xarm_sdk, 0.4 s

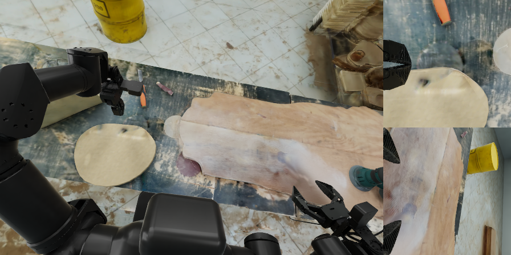R 268 -449 192, 77 30 -56, 36 -93 -1, 95. L 447 321 91, -16 -4 -99, -99 -1 16, 0. Camera 141 25 869, 36 -4 -93, 15 -98 10
right.set_servo_cartesian([268.3, -449.3, 191.7, -178.6, -55.9, 19.7])
right.set_gripper_position(850)
left.set_servo_cartesian([446.5, 320.8, 90.6, 170.8, -2.4, -89.3])
left.set_gripper_position(0)

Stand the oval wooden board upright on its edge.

left.set_servo_cartesian([448.8, 304.2, 74.0, 169.9, -1.8, -91.9])
